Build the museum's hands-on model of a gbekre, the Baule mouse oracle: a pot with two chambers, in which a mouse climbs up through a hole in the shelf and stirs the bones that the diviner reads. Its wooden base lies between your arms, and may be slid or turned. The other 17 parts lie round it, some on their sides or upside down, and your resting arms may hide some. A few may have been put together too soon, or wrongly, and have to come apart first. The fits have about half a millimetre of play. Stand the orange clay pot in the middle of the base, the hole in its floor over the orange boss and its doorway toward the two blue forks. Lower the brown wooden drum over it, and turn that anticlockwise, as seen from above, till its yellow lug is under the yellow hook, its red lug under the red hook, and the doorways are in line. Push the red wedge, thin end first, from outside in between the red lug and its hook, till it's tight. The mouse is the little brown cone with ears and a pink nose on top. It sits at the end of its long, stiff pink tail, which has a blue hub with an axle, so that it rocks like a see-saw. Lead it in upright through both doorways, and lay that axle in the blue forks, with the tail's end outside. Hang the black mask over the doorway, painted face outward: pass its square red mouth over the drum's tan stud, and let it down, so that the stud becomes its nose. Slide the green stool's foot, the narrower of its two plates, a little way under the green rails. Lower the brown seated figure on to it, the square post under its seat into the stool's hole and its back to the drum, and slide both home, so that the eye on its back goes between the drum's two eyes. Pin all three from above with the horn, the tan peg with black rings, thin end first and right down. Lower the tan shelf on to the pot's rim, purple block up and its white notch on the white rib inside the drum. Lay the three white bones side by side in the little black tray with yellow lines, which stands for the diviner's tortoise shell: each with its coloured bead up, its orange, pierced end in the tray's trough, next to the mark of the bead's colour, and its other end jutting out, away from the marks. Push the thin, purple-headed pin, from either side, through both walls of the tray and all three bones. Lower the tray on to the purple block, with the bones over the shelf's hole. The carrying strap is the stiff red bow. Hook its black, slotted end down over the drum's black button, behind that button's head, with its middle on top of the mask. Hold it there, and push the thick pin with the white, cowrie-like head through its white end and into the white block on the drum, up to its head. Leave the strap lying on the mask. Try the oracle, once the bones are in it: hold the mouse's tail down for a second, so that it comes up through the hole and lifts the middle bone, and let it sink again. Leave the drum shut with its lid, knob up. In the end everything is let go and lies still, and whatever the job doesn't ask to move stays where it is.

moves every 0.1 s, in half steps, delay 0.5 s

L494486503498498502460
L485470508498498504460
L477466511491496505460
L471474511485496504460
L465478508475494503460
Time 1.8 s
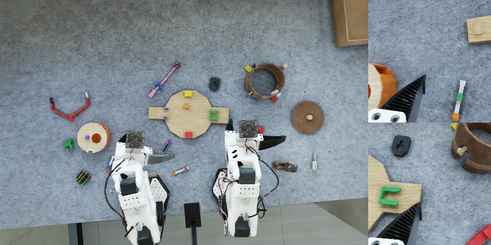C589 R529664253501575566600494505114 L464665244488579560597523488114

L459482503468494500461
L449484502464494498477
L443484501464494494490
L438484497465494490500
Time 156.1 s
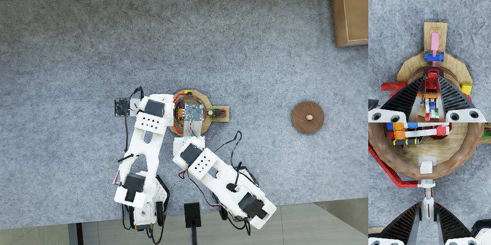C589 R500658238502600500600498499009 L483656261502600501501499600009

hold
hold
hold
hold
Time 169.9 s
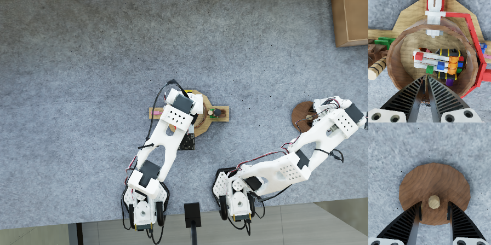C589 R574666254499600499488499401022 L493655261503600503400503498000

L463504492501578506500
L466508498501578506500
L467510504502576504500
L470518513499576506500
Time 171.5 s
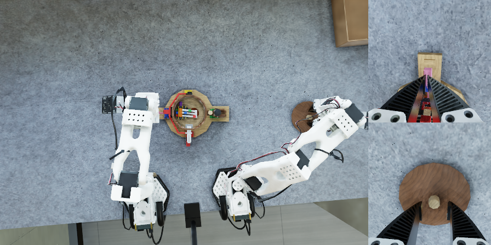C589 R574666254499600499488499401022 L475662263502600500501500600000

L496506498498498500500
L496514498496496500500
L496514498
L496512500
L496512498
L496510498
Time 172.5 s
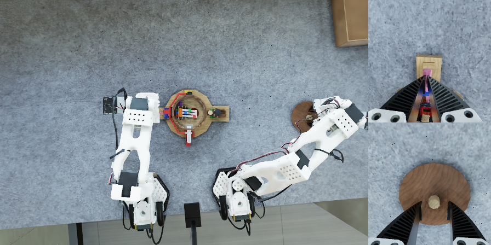C589 R574666254499600499488499401022 L475664263502600500500500600000

hold
hold
hold
hold
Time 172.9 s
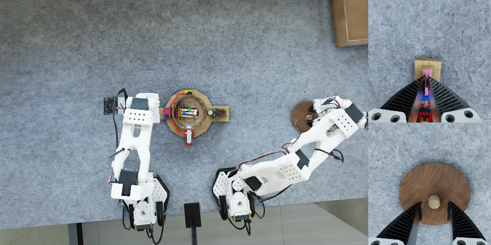C589 R574666254499600499488499401022 L475666263502600501499499600000

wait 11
R498512500 L500492500
R498526498498498502500 L500484502
R498526498 L500484500
R500522500 L500488500
R501512494500500500500 L500490498
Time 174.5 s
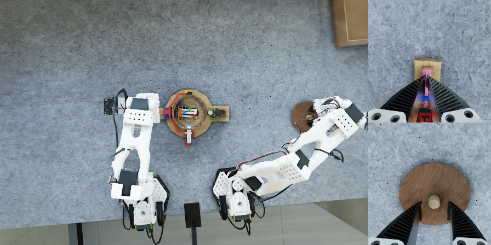C589 R574666254499600499488499401022 L475666263502600501499499600000

R503500490502502496500 L500488498502504500500
R499502494502500498477 L487466490506510501500
R496502496498500502477 L474444483510516501500
R498502500498500502488 L453444472526528503500
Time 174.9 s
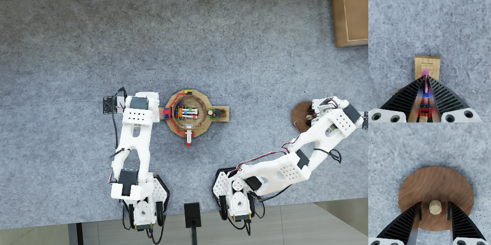C589 R574669254500600500489500401022 L475664263502600500499500600000

R500502500500500500489 L442456463537540510500
R500502500500500500489 L443466455538540519500
R498502500500500500489 L445468453537540528500
L453478452532536536500
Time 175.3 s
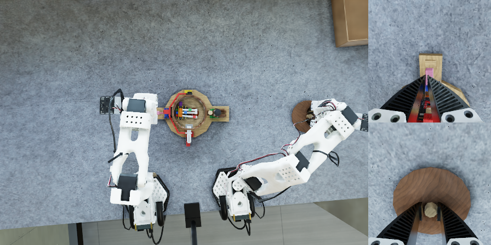C589 R574669253501600501489501401011 L473657262502600504506496600000

L461484453528532539500
L475498469519520530500
L486508482514510520500
L495506491507506509500
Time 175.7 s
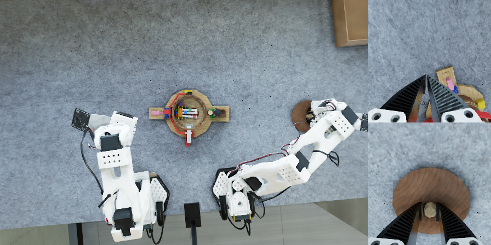C589 R574669253501600501489501401011 L463650254497596526535477591000

L500498498
hold
hold
hold
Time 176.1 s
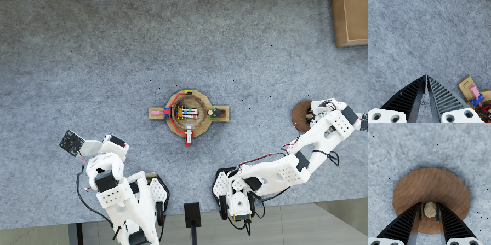C589 R574669253501600501489501401011 L456648246482587545559473576000

hold
R484470518502488498490
R463442538502474496490
R435434557505458495490
R416440563505450495490
R399450551502444496490
R399454540507446495490
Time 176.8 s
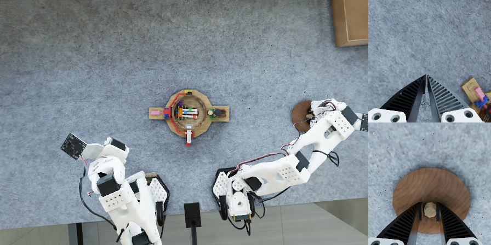C589 R573669253499600499490499400011 L456648246482587547560472575000

R392456530511444495490
R389458521513442495490
R388460507517442496490
R386462497516440498490
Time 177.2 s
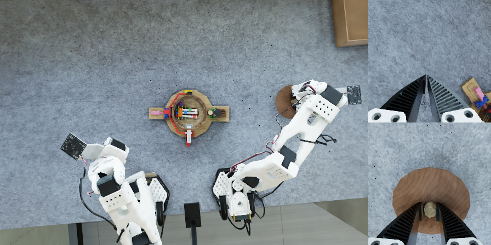C589 R559658263501600501519501402011 L456648246481586547560472575000

R387466481516438500490
R386468473516436502490
R392480455508434501490
R396488443502434500490
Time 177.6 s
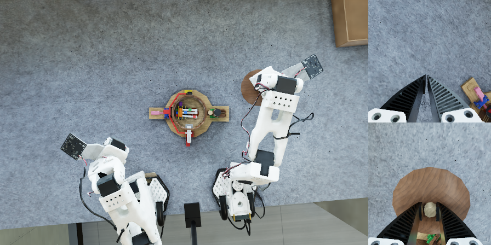C589 R533649269502599510561507421011 L456648246481586547560472575000

R429520451483452490490
R458546465468468480490
R489550487474488483490
R506538501489500493490
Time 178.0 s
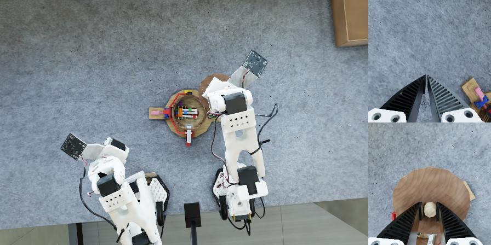C589 R509643264494598519590514458011 L456648246481586547560472575000

R505516505
R502500502502500500490
R498494502
R500496502
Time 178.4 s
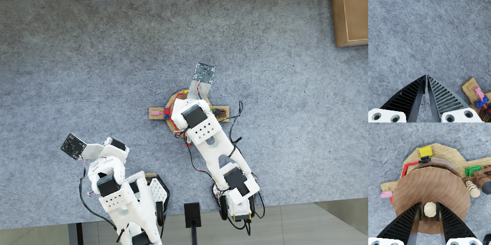C589 R499650256501600501598500481011 L456648246481586547560472575000

hold
R498496502
R498496502
hold
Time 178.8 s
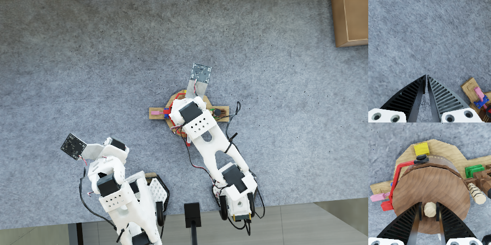C589 R500653256501600500598499480011 L456648246481586547560472575000

hold
hold
hold
R502496504504500502490
R501492506506500503490
R500496502
R500500500500500500490
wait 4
R502506500496504498490
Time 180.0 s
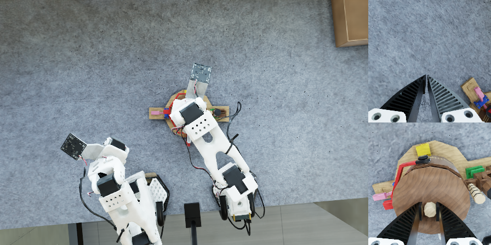C589 R499652257500600502598500480011 L456648246481586547560472575000

R504512500496506498490
R506510501498502500490
R506508501502498500490
R504508500
R502508502498500500490
R500504502
R498498502
R500500500
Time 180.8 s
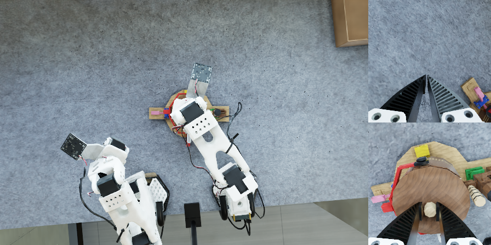C589 R500654257501600501598499480011 L456648246481586547560472575000

hold
hold
hold
R500500500500502500514
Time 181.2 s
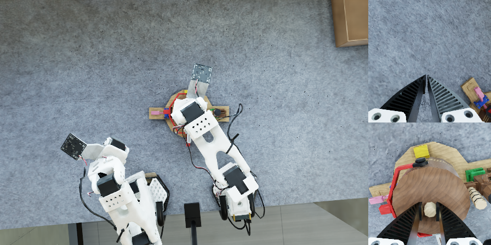C589 R500654257500600502598500480011 L456648246481586547560472575000

R500500500500500500508
R500500500500500500506
hold
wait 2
R496498500
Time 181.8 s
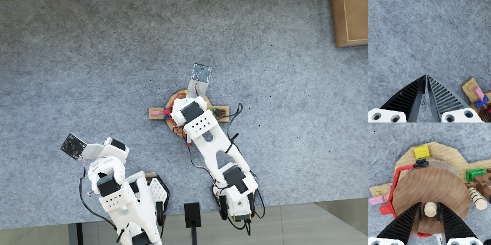C589 R500654257500600502598500480016 L456648246481586547560472575000

R492496499
R500480502502500502500
R510464503504500502500
R545466509511514505500
R581478518515526508500
R602488508521534507500
R607492498530538505500
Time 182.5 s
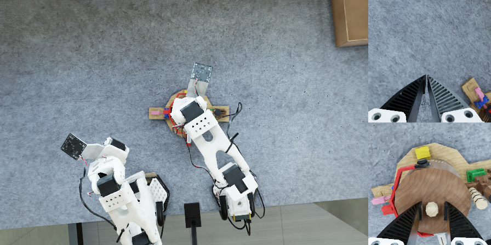C589 R500652257500600502598500480019 L456648246481586547560472575000

R609496481534540502500
R606502468535542494500
R589510460533538490500
R576516455530534485500
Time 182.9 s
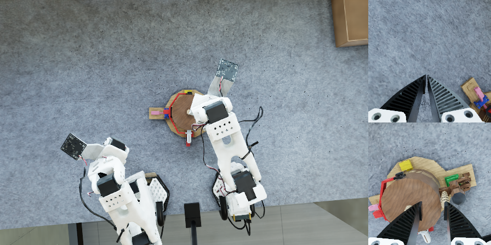C589 R511647259498599510594506467019 L456648246481586547560472575000

R546516467520524488500
R522514482513512491500
R509506495509504495500
R502496502
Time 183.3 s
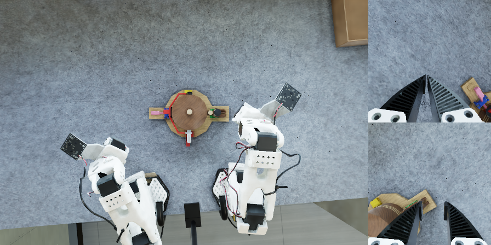C589 R533647255505594534581516444019 L456648246481586547560472575000

R500496502
hold
hold
hold
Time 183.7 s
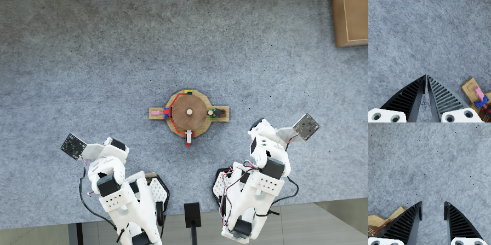C589 R542650250518587545574519435019 L456648246481586547560472575000

hold
hold
hold
hold
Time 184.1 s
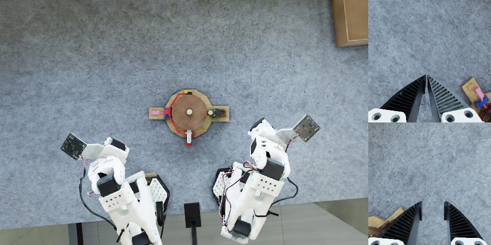C589 R542650250518587545574519435019 L456648246481586547560472575000

hold
hold
hold
hold
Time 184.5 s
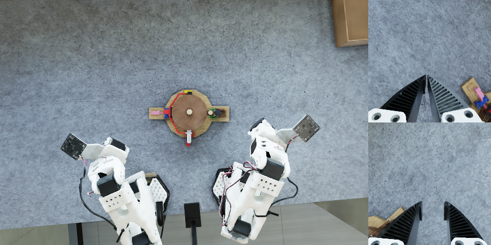C589 R542650250518587545574519435019 L456648246481586547560472575000

hold
hold
hold
hold
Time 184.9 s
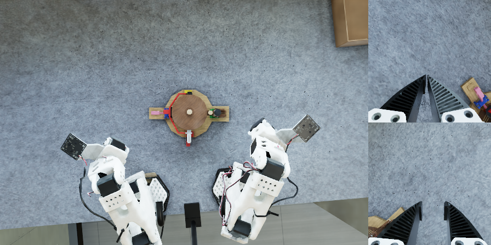C589 R542649250518587545574519435019 L456648246481586547560472575000

done
